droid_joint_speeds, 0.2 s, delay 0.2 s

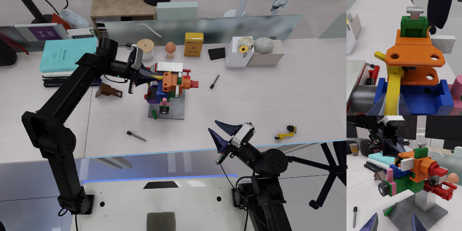R joints 5 22 16 8 -42 3, 219 -177 246, 70 71 1, 71 -70 -3, 34. L joints -13 123 112 -46 71 56, 425 19 233, -9 -96 -27, -100 9 0, 12. Camera 32 -29 793, 39 -3 -92, -4 -100 1

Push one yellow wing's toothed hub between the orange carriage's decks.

[0.00, 0.00, 0.00, 0.00, 0.00, 0.00, 0.60, 0.00, -0.04, -0.09, 0.14, 0.02, -0.03, 0.75]
